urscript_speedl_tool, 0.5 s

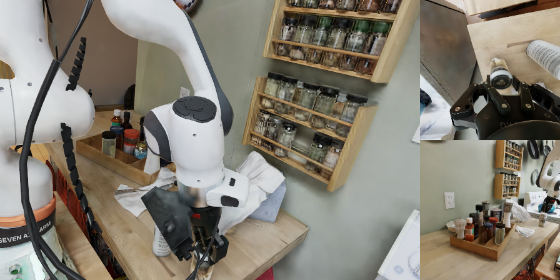R 70 441 447, 22 97 14, -53 -1 85, 55. Camera 520, 7 37 92, 98 -18 0

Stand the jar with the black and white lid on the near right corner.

speedl(in_tool([-0.001, 0.001, 0.002, -0.01, 0.00, 0.00]), a=5)
rq_move(195)
